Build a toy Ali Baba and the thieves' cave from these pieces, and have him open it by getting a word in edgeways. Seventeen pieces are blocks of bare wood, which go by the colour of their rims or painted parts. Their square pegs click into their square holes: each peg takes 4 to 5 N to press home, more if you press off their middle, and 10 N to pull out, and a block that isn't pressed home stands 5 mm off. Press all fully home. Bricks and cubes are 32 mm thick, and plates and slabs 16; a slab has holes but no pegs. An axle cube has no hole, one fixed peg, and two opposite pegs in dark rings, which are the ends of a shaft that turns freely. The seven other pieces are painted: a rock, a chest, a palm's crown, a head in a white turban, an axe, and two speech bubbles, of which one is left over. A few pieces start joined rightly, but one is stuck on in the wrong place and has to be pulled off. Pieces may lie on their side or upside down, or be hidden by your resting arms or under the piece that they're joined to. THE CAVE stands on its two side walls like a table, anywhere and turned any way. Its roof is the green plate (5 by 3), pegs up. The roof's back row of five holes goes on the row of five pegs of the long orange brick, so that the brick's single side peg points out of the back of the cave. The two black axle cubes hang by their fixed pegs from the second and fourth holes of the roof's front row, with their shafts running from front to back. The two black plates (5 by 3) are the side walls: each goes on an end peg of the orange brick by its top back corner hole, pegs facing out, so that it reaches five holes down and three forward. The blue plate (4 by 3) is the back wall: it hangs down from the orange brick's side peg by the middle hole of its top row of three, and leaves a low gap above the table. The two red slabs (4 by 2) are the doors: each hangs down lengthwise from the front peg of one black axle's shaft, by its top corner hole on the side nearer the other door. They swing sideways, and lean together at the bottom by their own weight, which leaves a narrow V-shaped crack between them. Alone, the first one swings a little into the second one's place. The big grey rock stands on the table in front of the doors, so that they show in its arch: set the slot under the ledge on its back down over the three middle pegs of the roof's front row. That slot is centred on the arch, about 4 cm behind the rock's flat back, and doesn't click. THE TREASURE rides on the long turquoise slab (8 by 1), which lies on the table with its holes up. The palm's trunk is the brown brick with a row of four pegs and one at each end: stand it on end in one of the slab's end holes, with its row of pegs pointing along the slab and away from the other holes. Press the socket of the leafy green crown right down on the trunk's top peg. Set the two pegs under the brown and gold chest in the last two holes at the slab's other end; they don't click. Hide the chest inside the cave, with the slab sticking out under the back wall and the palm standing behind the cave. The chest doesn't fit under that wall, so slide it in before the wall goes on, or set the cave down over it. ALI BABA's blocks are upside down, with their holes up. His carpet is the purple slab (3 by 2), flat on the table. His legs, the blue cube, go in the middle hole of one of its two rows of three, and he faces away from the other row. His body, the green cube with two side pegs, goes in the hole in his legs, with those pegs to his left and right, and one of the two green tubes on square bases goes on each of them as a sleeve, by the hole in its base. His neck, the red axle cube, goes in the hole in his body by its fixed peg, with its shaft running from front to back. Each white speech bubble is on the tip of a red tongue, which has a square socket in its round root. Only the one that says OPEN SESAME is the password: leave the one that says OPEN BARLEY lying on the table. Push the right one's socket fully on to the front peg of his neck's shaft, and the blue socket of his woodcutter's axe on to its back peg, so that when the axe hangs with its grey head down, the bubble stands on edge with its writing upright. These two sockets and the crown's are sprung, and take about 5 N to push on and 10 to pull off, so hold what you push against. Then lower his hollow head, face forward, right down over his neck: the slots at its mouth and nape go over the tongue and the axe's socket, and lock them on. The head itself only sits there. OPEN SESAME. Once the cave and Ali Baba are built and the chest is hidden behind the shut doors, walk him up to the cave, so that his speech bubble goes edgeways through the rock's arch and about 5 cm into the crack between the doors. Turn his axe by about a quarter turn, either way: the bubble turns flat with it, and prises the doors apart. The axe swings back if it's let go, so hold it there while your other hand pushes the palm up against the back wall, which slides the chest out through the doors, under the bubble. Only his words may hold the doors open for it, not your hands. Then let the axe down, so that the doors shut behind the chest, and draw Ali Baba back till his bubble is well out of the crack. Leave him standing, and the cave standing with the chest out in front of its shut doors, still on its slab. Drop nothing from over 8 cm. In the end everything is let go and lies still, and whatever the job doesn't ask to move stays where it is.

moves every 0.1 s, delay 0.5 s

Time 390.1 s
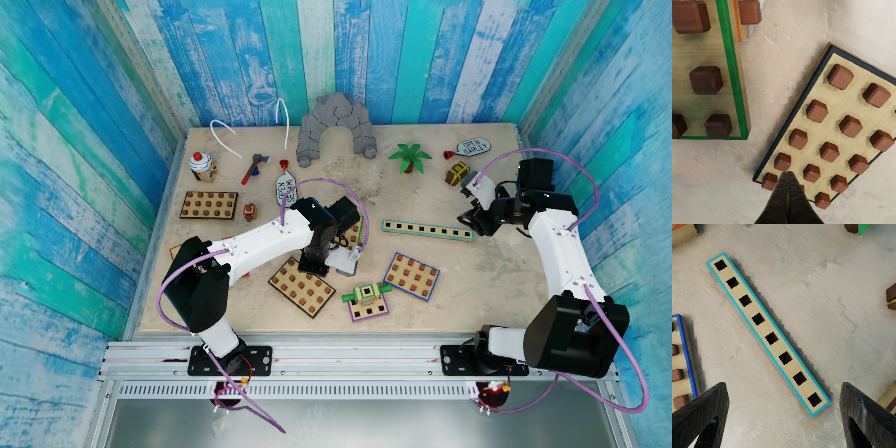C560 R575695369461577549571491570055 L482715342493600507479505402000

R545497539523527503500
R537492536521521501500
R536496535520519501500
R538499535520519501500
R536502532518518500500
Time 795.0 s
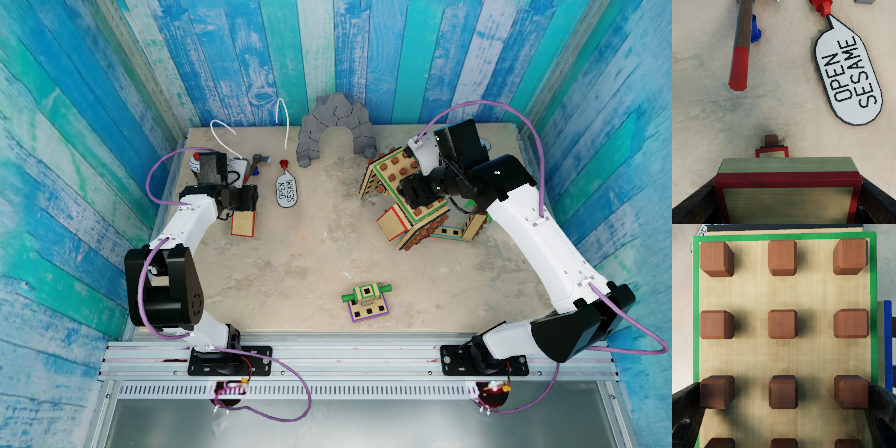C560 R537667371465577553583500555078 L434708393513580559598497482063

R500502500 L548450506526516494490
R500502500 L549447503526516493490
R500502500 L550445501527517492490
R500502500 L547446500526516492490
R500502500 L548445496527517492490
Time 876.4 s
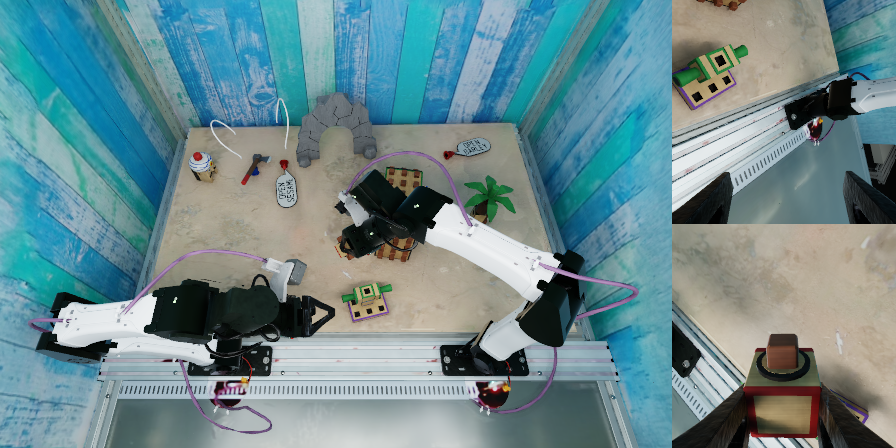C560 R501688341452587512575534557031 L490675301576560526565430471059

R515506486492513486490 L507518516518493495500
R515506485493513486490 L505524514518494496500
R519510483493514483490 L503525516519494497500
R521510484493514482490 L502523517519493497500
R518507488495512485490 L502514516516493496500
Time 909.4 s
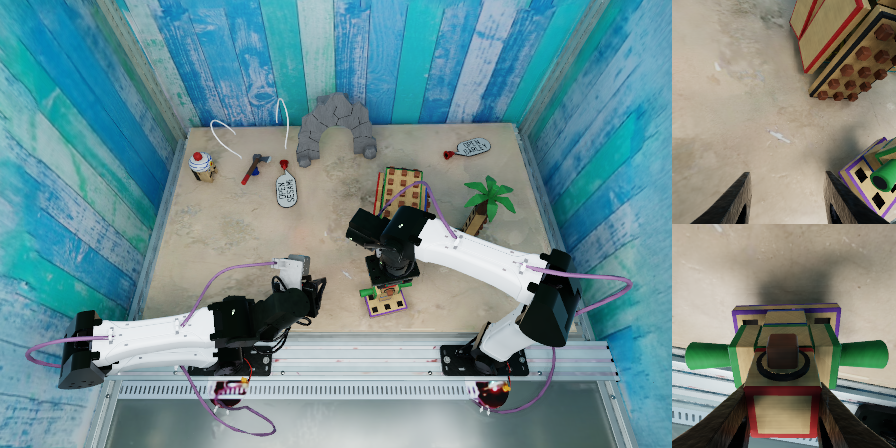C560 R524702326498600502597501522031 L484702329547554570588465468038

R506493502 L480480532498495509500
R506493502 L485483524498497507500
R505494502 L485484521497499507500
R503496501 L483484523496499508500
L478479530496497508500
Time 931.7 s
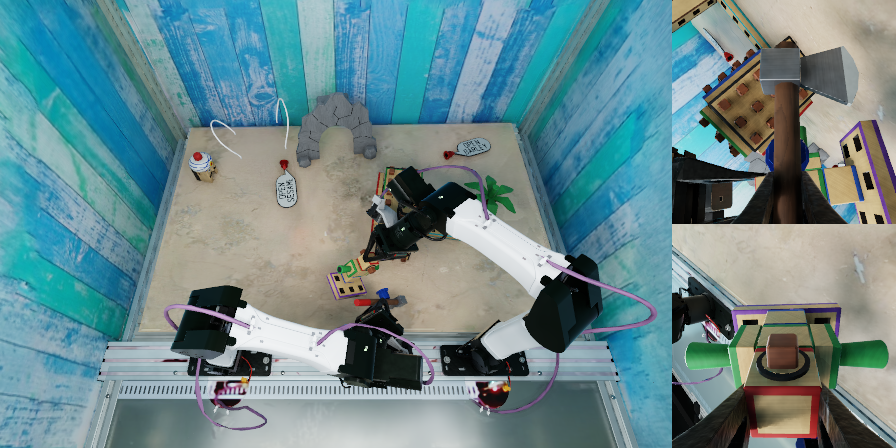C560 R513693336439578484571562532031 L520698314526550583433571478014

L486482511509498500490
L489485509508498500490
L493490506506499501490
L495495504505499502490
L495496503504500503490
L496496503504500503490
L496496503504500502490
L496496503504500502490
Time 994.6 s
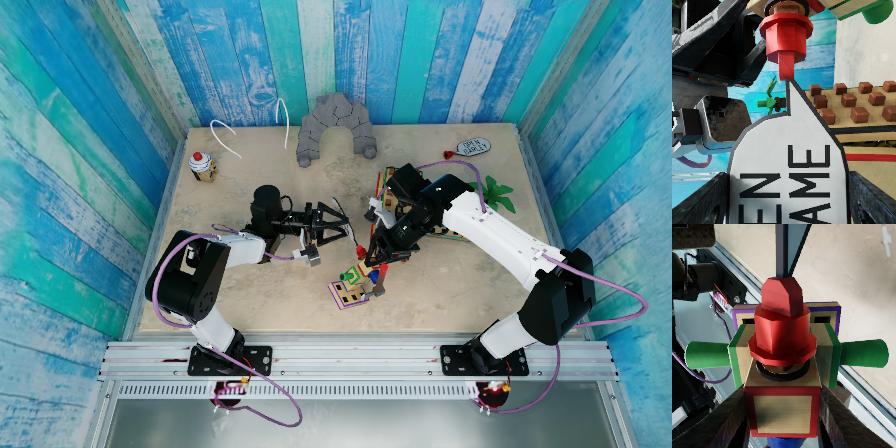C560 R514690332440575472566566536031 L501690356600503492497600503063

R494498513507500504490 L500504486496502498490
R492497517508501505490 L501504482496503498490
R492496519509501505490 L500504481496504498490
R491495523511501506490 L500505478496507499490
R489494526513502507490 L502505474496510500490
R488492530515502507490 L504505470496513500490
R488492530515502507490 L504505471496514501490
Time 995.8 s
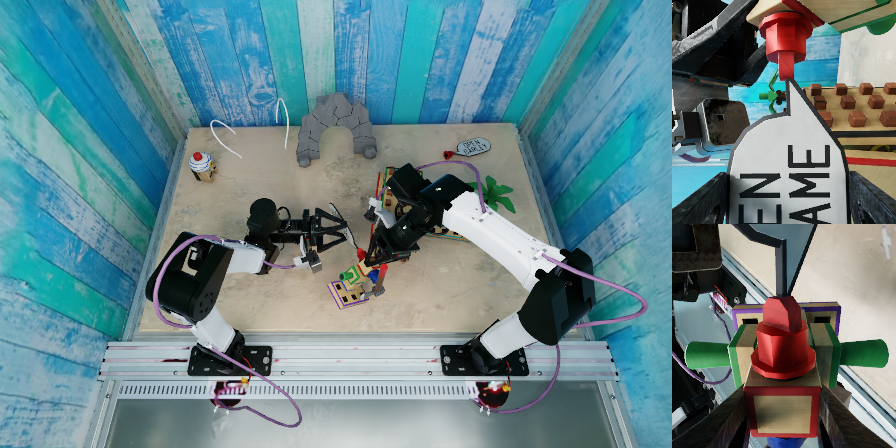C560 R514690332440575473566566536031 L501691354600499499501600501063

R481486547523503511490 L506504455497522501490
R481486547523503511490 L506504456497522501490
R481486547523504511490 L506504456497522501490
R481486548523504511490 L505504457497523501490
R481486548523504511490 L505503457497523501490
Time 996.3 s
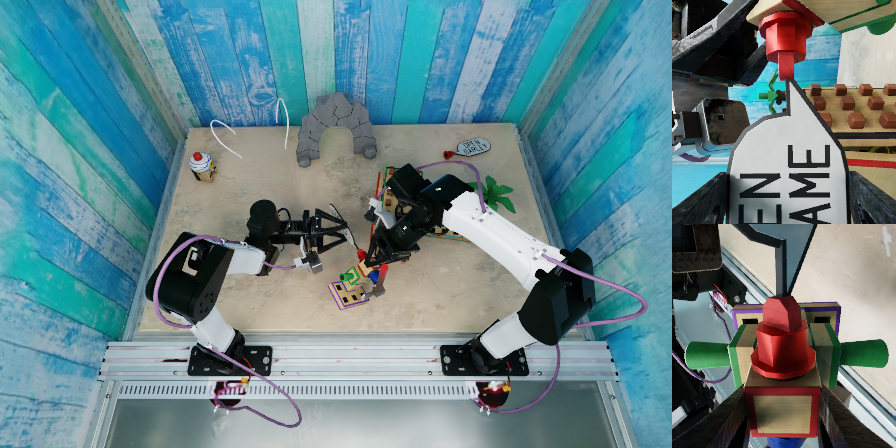C560 R514690332440575472566566536031 L501691354600499499501600500063

R481486548524503511490 L505503457497523501490
R481486548524503511490 L505503457497523501490
R481486548523504511490 L505504457497523501490
R481486548523504511490 L505503457497523501490
R481486548523504511490 L505503457497523501490
R481486548523504511490 L505503457497523501490
R481486548524503511490 L505503457497523501490
R481486548524503511490 L505504457497523501490
R485489538519503509490 L504503466498518501490
R488491530515502507490 L503502473498515501490
R490493524512502506490 L502502479499512501490
R492494519510502505490 L502502483499510501490
R493494519510501505490 L502502483499510501490
R494495515508501504490 L502501486499508500490
R495496512506501503490 L501501489499507500490
R496497509505501503490 L501501491500505500490
R498498506504501502490 L501501494500504500490
R499498504503500501490 L500500496500503500490
R500499501501500501490 L500500498500502500490
R500499499 L500500500
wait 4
L500500500500501500526
L500500500500501500525
L500500500500501500522
R504500495497500498490 L497500504
R506501492496500497490 L496500506
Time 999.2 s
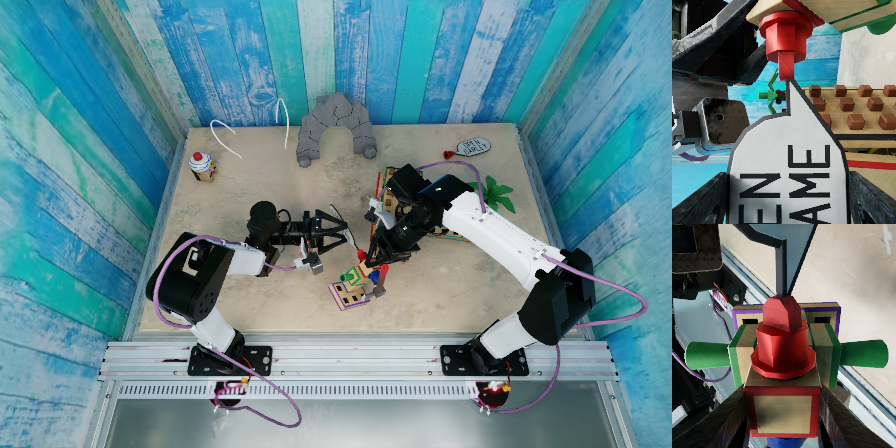C560 R514690332440575472566566536031 L501691353600499500501600499063

R506501492496500497490 L496500506
R506501492496500497490 L496500506
R506501492496500497490 L496500506
R506501492496500497490 L498500505
R506501492496500497490 L498500504
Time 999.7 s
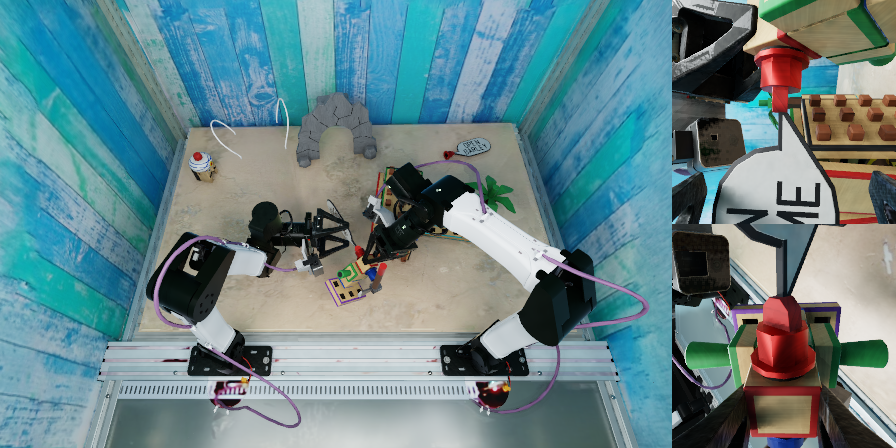C560 R512690334438574475564567539031 L502691352600499497501600499086

R505500494497500497490 L498500504
R504500496498500498490 L498500504
R502500497 L498500504
R502500498 L498500504
R501500498 L499500504
R502500499 L500500503
R502500499
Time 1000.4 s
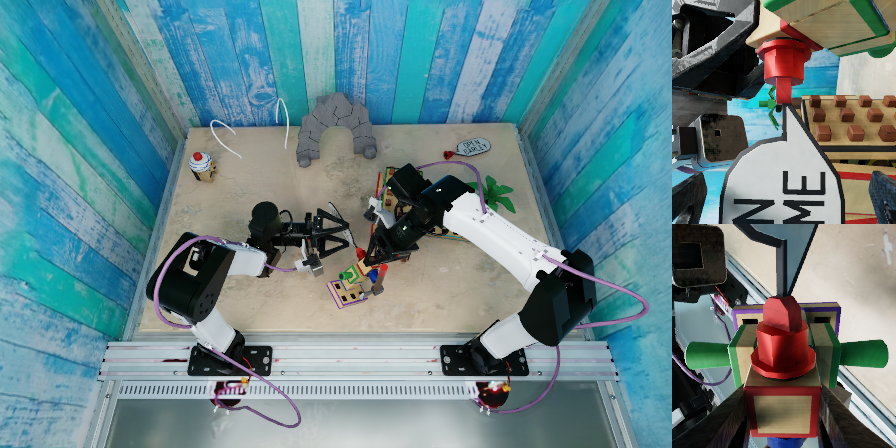C560 R513690333439575474565566537031 L502691352600499496501600499086

R502500499
R501500498
R501500498
hold
hold
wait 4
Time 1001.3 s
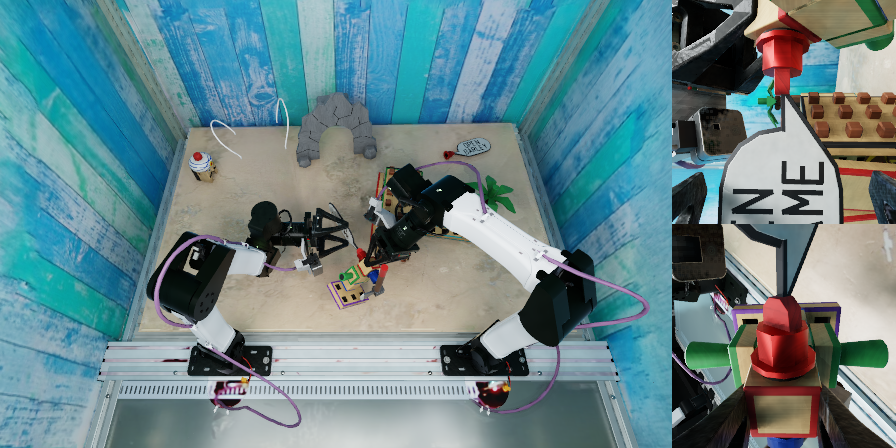C560 R513690332439575473565566537031 L501691352600499497501600499086

hold
hold
L489500500
L481501500
L482501499
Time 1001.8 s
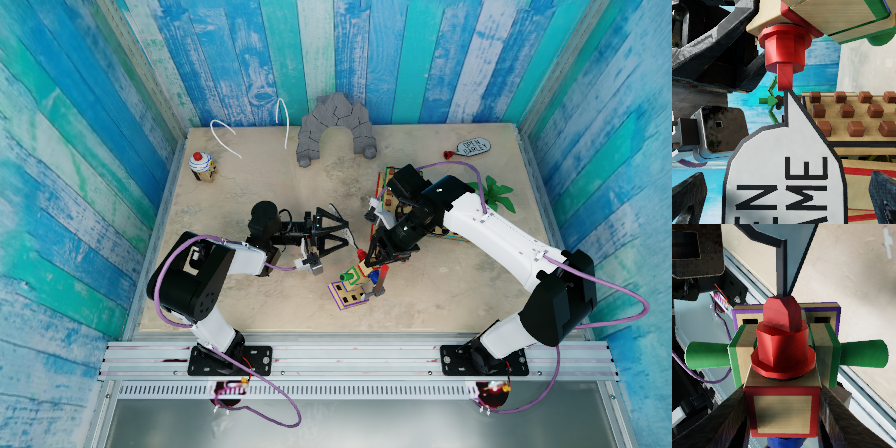C560 R514690332439575473565566537031 L502691353600499497501600499086

L483501492
L486502487499504501500
L485502487499504501500
L486502486499504501500
L489502485499504500500
L490502485499504501500
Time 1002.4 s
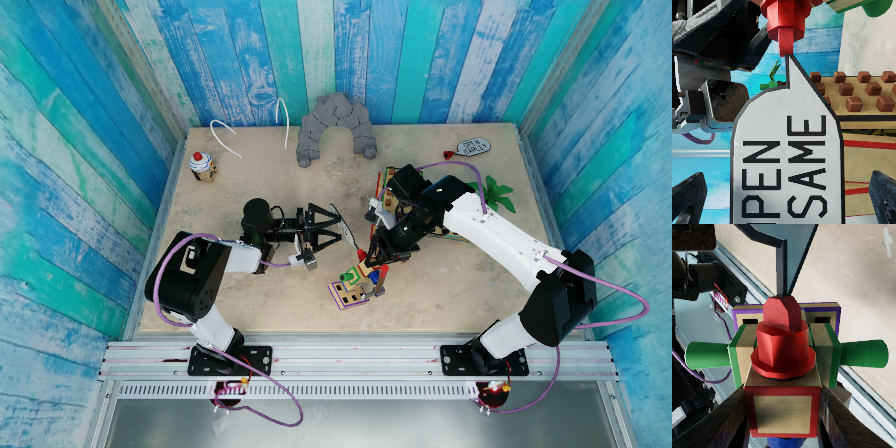C560 R514690332439575473565566536031 L497691356600499501501600500086

L491502485499504500500
L490501486499504500500
L491501486499503500500
L494501487498503501500
L497501487498503501500
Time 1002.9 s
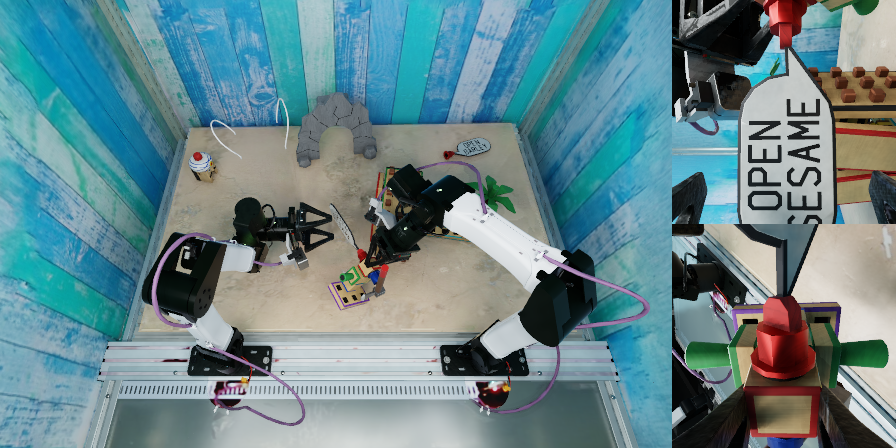C560 R514690332440575473566566536031 L492691356600499501501600500086

L498501487498503501500
L498503487498503501500
L498503488498503501500
L498503488498503501500
L498503489498502501500
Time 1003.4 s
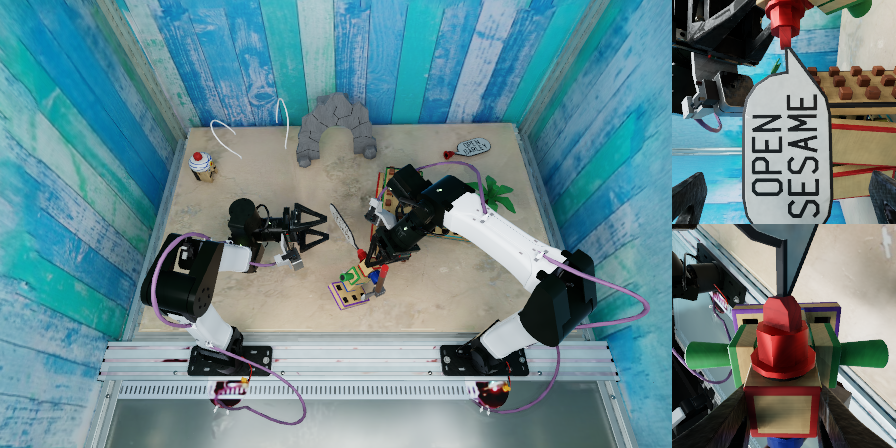C560 R514690332440575473566566536031 L489691356600499500501600501086

L499503489498502501500
L499503489498502501500
L498503489498502501500
L499503489498502501500
L499503489498502501500
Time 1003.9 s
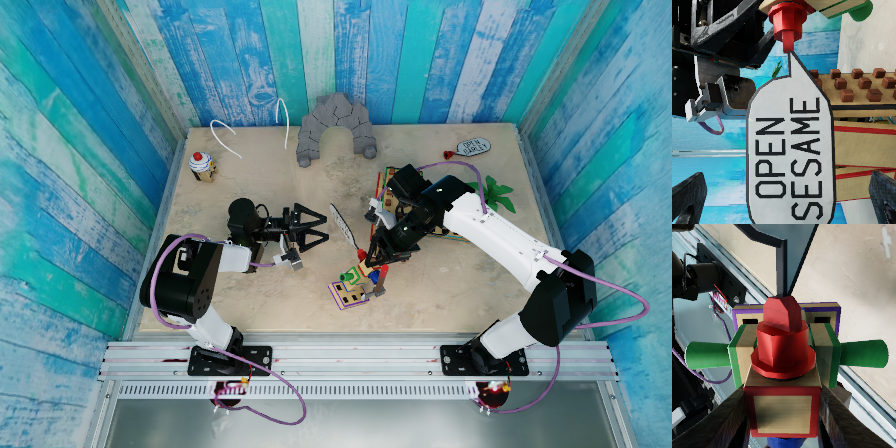C560 R514690332440575473566566536031 L489690356600499499501600501086

L498503489498502501500
L498503489498502501500
L499503489498502501500
L499503489498502501500
L499503489498502501500
L499503489498502501500
L499503489498502501500
L499503490498502501500
L499503493
L500503496
L500503497
L500502498
L500502498
L499495505496498500500
L499487513493496499500
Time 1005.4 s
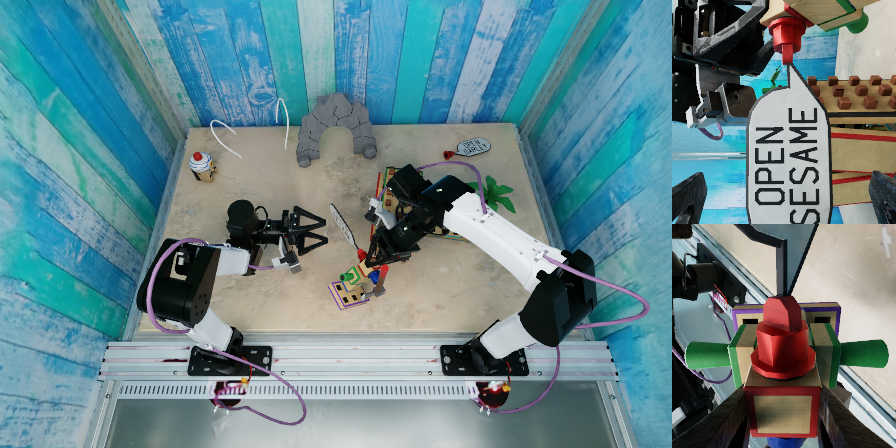C560 R514690332440575473566566536031 L489691354600499498501600500086

L497477523489493499500
L496468534486490498500
L497471531488490498500
L495471533485488498500
L494472536482487498500
L493468538483486498500
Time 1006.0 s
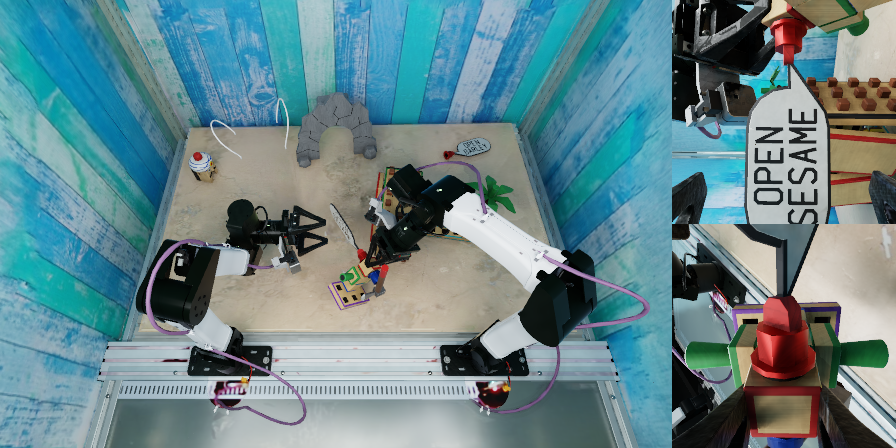C560 R514690332440575473566566536031 L489690354600499499501600497086

L492466541482485497500
L490467541480484496500
L490471538481485496500
R500497500502498500490 L488469539480484496500
R500495499504495500490 L486467540480483495500
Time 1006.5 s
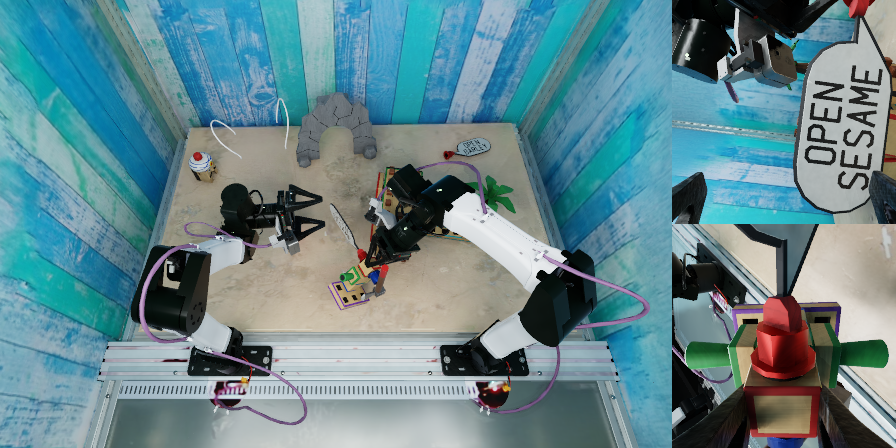C560 R514690332440575473566566536031 L487680363600498507503599484086

R500495499504495500490 L487470536483485496500
R500496497507491499490 L484471536482484495500
R500497494509488499490 L482471538480483495500
R500498494508488499490 L485474532483485495500
R499500492510484498490 L482474535483483494500
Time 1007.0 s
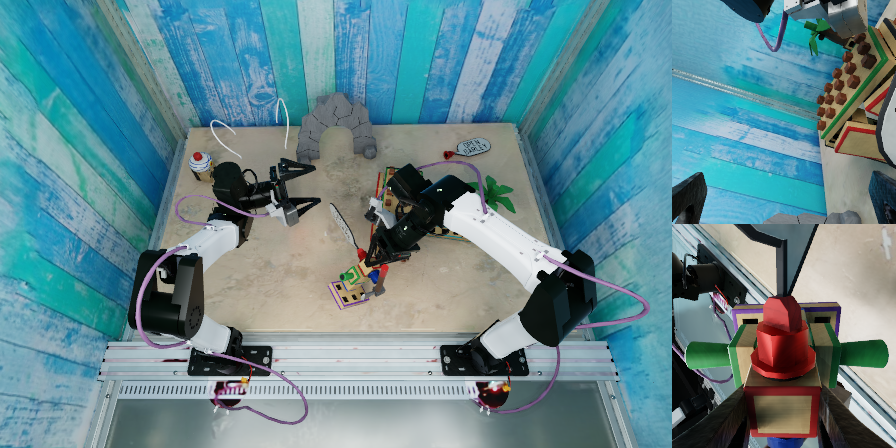C560 R514689332439575474565566537031 L484670375598499521509594466086

R500501492512481498490 L479477536480482494500
R499502493510484498490 L482480531484484495500
R499505494511482498490 L479481534484483494500
R500507494513480497490 L477486536481482494500
R499508494515476497490 L472486542478480493500
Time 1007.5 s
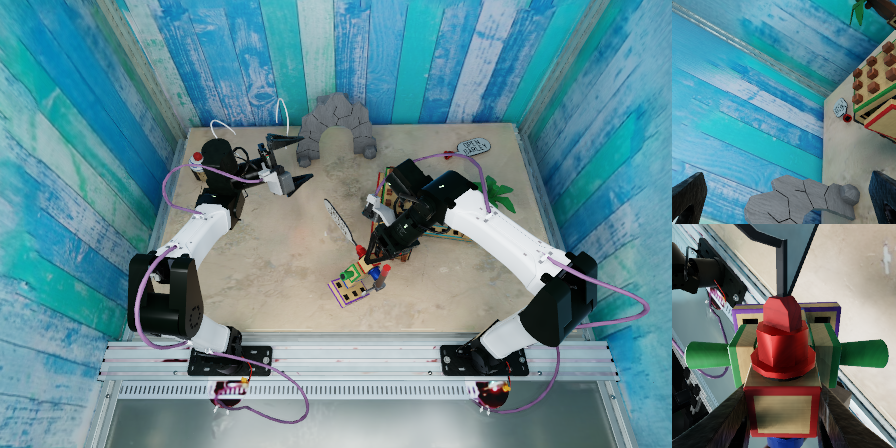C560 R513686332441577476561562549031 L479660387593501537519584449086

R498509494516475496490 L468488545477478493500
R498511495516474496490 L466498545475477492500
R499513496515473495490 L465505544474477492500
R499515497515473495490 L463508543475477492500
R499515498515473495490 L462509541476477492500
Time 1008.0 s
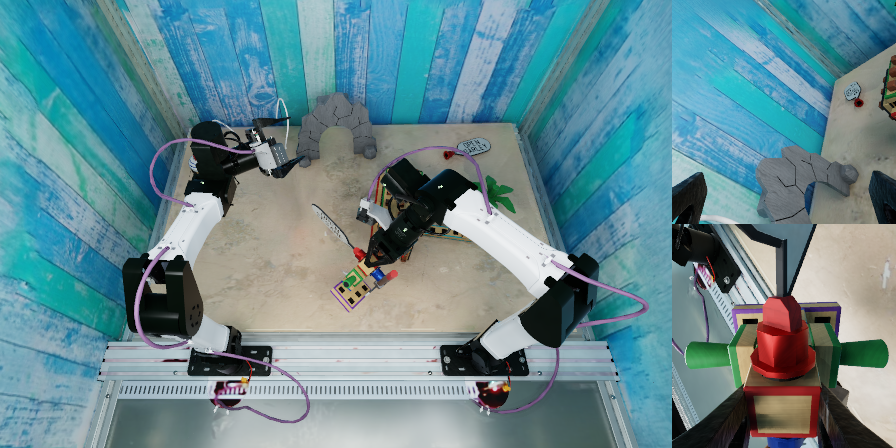C560 R513684330446581477549553570031 L471651397585505552533573440086

R499516498515472495490 L461512538477476493500
R499515498515472494490 L460514537477476493500
R499516498514472494490 L459518535478476493500
R499517498514472494490 L457521533478476493500
R500517499514472494490 L456525530478476494500
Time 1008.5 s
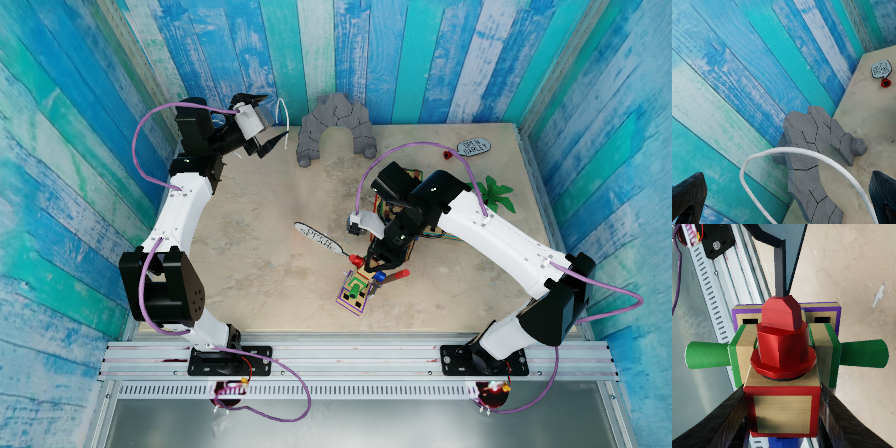C560 R512684328454586479526536590031 L460650410571516569553552433086

R500518499514471493490 L455526529479476494500
R500515500510478494490 L467519522485481496500
R500516500510479494490 L467521519486481496500
R501516500510478494490 L466523519485481497500
R501516500508481494490 L470517519489484497500
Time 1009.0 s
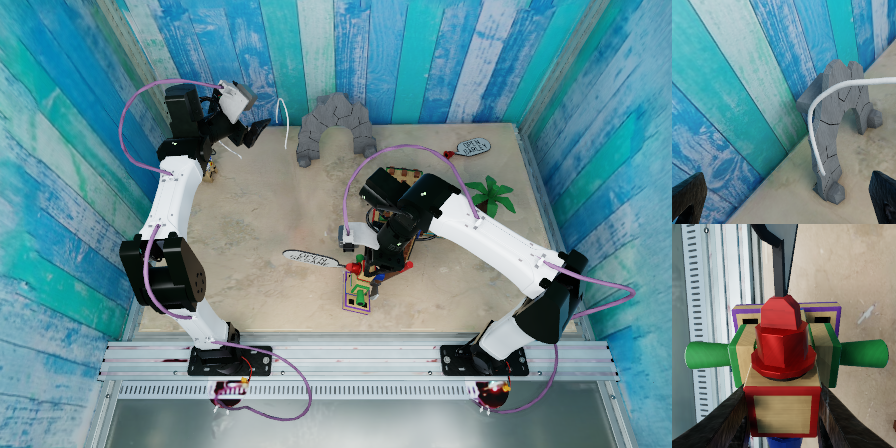C560 R511686327461590481500521598031 L447655419555530578571533437086

R500517500508479493490 L465521518488482497500
R500518501509478492490 L464526516487481497500
R500516500508481493490 L468521516490483498500
R501516500508480493490 L466524515489482498500
R502516500509478493490 L464527513488481498500
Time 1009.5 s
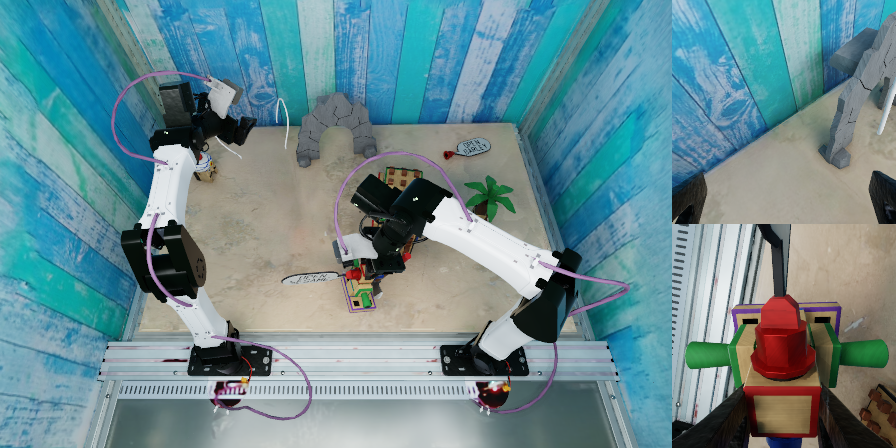C560 R510687326467593484476508597031 L436663424540545580583517448086

R501517500508480492490 L467522513490483499500
R501518500508479492490 L465526511489482499500
R501519501508478491490 L463530509488481499500
R502518501508480492490 L466526509490483499500
R502518501508479492490 L464530507489482499500
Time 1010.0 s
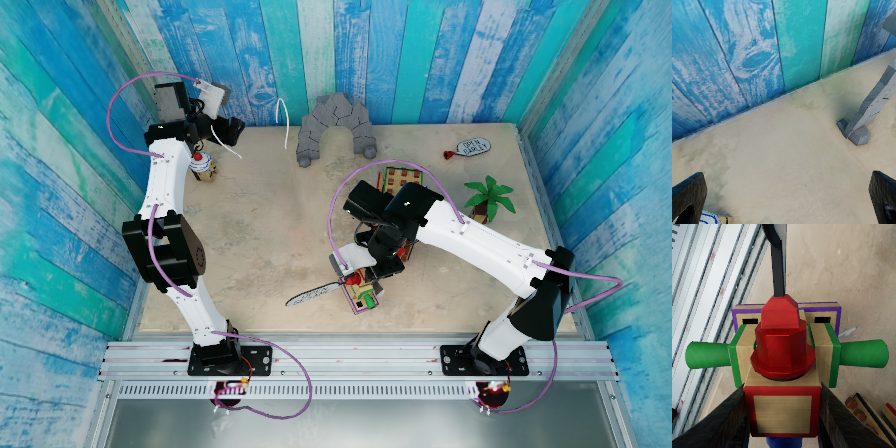C560 R510689326473595487455499589031 L424673426527559576592507463086

R502519501508478491490 L463532506489481500500
R502519501508480491490 L467528506490482500500
R502522501508478490490 L466531504490481500500
R503523501508476490490 L464532502489481500500
R503522502507480491490 L469526503492484501500
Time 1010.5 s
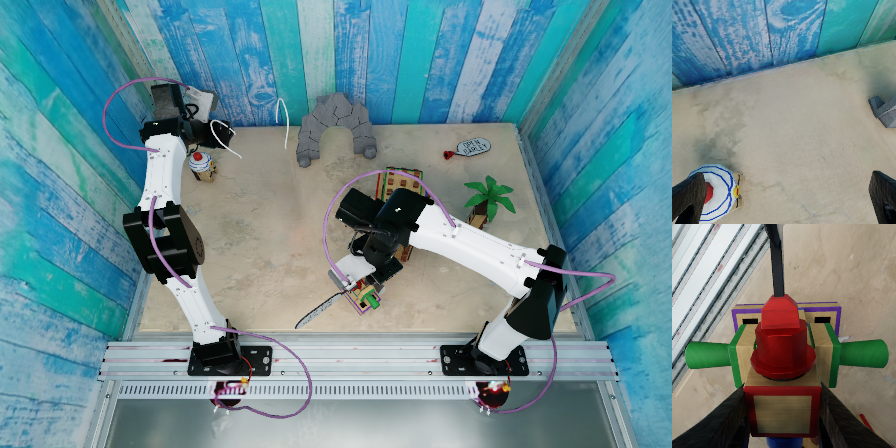C560 R509691325478597489438495578031 L415682427516569571597501477086

R504524502507480490490 L470525502492484501500
R505525502507481490490 L473523501493485501500
R505526501506482489490 L476520503495486502500
R506528501505483489490 L477520503495487502500
R505528501505484489490 L479518504496488502500
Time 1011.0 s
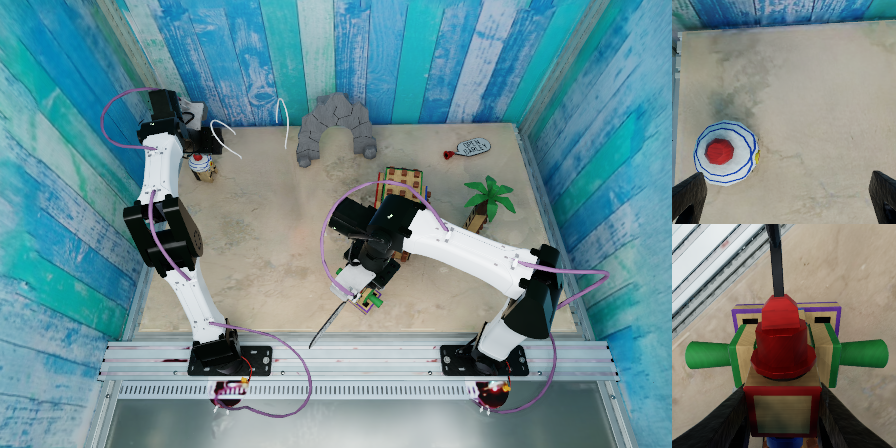C560 R508693324483598493422491562031 L405693425505579561600497495086

R506527501505485489490 L480518504496490502500
R506525501504488490490 L483514505497491502500
R506524502504489490490 L484511505498492502500
R507524502503490490490 L485510506499492502500
R507526501503489490490 L484511506499492502500
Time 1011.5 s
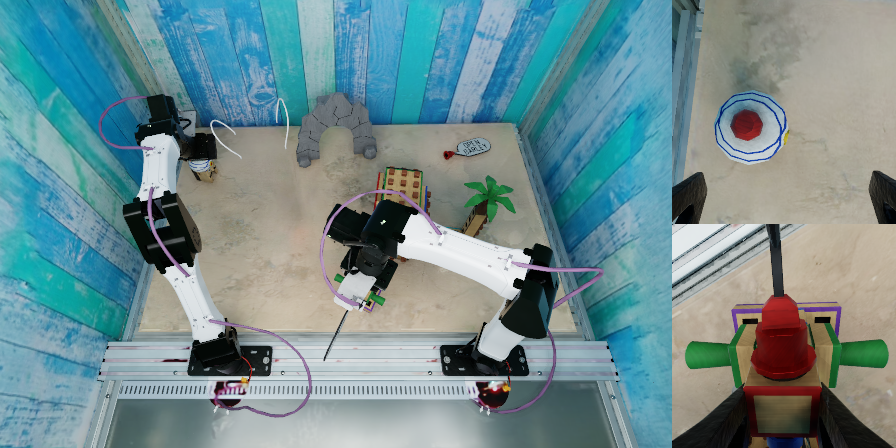C560 R508696323488599495412491546031 L398699423498584554600498508086

R507525501503491490490 L485511506499493502500
R508525501503491490490 L487510506499494502500
R507525501503491490490 L489509507499495502500
R508523501503492491490 L490508507500495502500
R507522501503494491490 L490508508500496502500
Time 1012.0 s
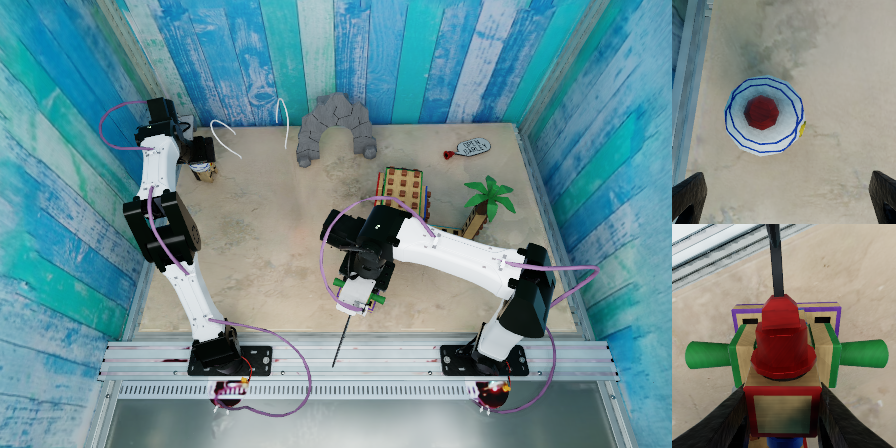C560 R508698323491599497407492536031 L396702421495586550599498513086

R507520501502495491490 L490507508500496502500
R507518502502496492490 L490507508500496502500
R507518502502496492490 L490507508500496502500
R507518501502496492490 L490506508500496502500
R507518501502496492490 L490506508501496502500
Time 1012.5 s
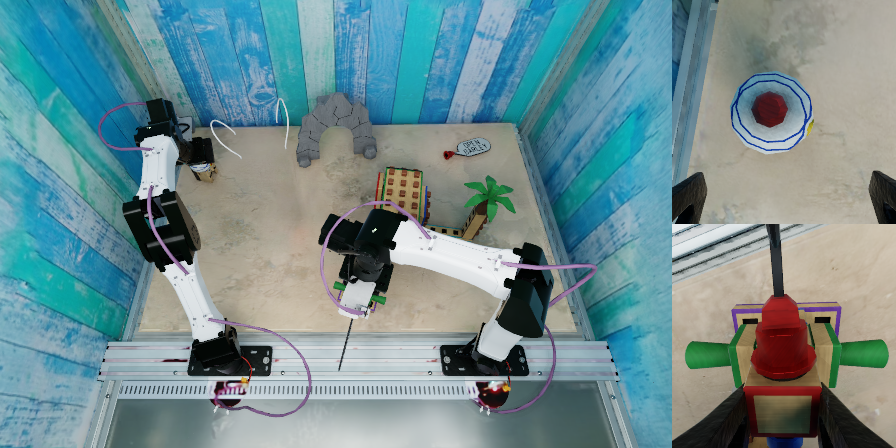C560 R508700323493600497405494531031 L395703421494587549599498515086

R508518502502496492490 L492505506500496502500
R508518501502496492490 L493504505501497502500
R508518501502496492490 L493504505501497502500
R508518501502496492490 L494504506501497502500
R508518501502496492490 L494504506501497502500
R508518501502496492490 L494504506
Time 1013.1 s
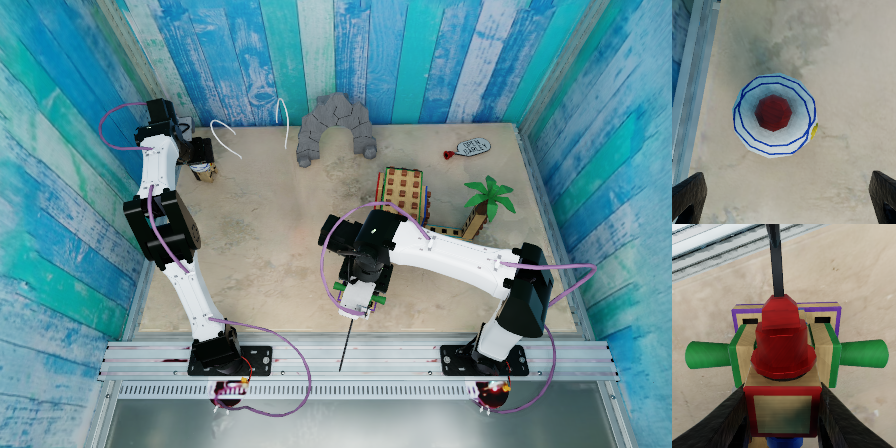C560 R508701323493600497405494530031 L394704422493587549599498516086

R508518501502497492490 L494504506
R508518501502497492490 L495504506
R507515501502497492490 L495503506
R505512502502497494490 L496501506
R505512501502497494490 L497499506
R505511501501498494490 L497498506
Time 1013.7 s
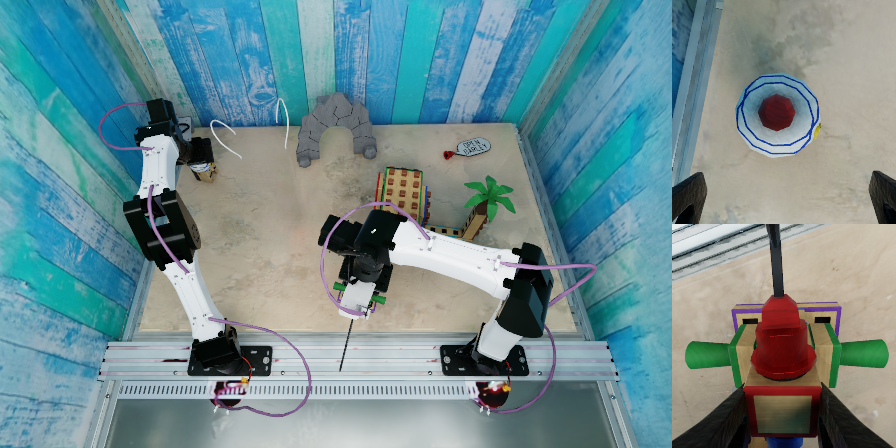C560 R508701323493600498405494529031 L393704421492587548598499518086

R505511501501498494490 L497498506
R505511501501498494490 L497498506
R505511501501498494490 L497498506
R505511501501498495490 L497498506
R505511501501498495490 L498498506
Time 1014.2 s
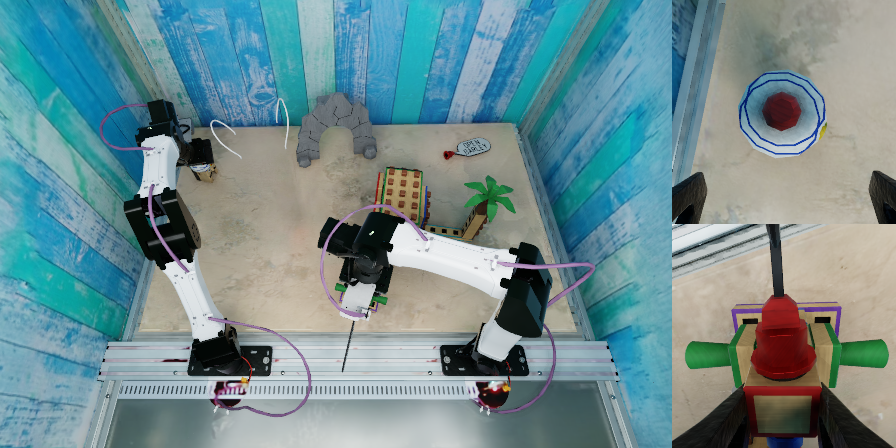C560 R509703323495600498404496529031 L393706421491588547598500519087

R505510501501498495490 L498498505
R505510501501498495490 L499498504
R505510501501498494490 L499497503
R505510501501498494490 L499497503
R505510501501498494490 L499498502
R505510501501498495490 L500498502
R505510501501498495490 L500498502
R505509500501498495490 L500498502
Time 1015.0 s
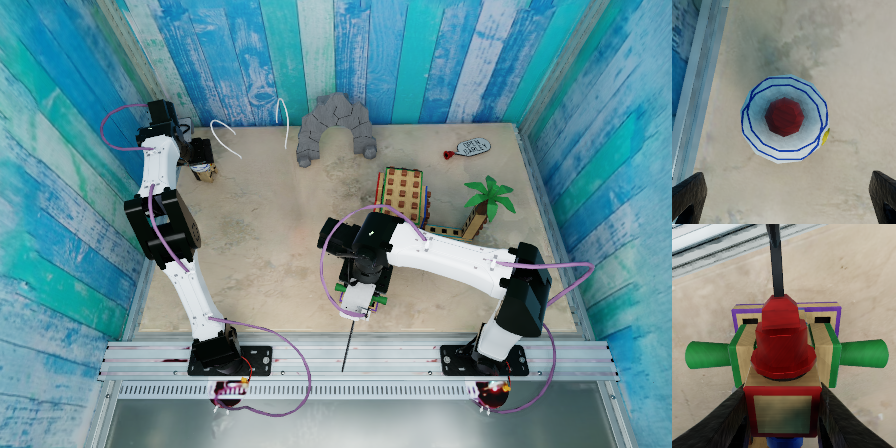C560 R509703323495600498404496529031 L392706422491587548598500519087

R505508500501498495490 L500498502
R505508500501498496490 L500498502
R505508500501498496490 L500498502
R505508500501498496490 L500498502
R504507500501499496490 L500498502
R504508500501499496490 L500498501
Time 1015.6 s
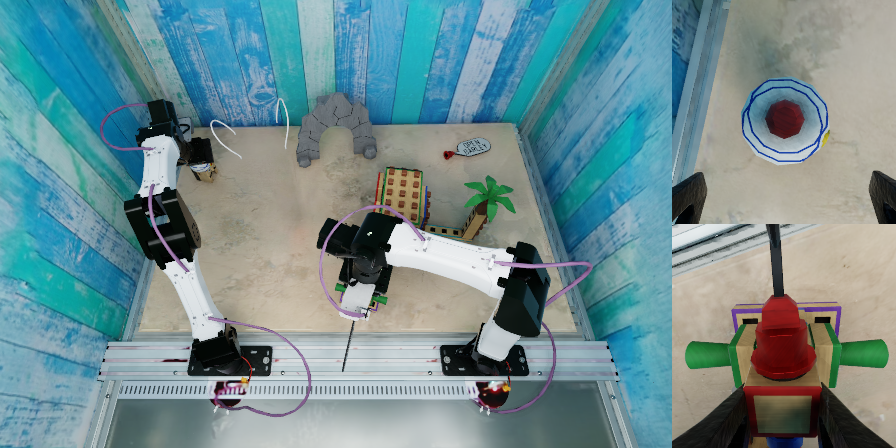C560 R509703323496600499404497528031 L392706422490587548598500519087

R504507500500499496490
R504507500500499496490
R505508500500499496490
R504507500501499496490
R504507500501499496490
R505507500501499496490
R505507500500499496490
R504507500500499496490
R505507500500499496490
R505507500500499496490
R504507500500499496490
R505507500500499496490
R505507500500499496490
R505506500500499496490
R505506500500499496490
R505506500500499496490
R505506500500499496490
R504506500500499497490
R504506500501499497490
R504505500501499497490
R504504500
R503504499
R503504499
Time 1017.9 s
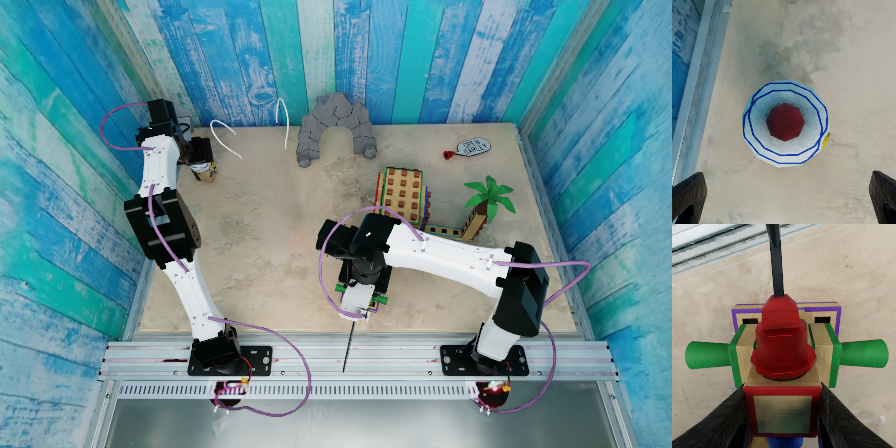C560 R509704323497600499404498527031 L392705423490587549598500519087

R503504499
R503504499
R503504499
R503503499
R502502500
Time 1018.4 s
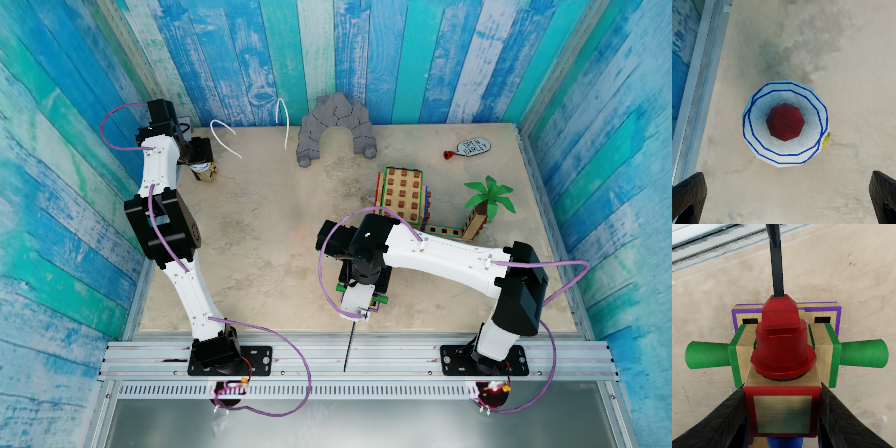C560 R509704323498600499404499527031 L392705423490587549598500519087

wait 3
R501503500
R501506500499501500490
R501508500
R499509501
R497508502
R496507503
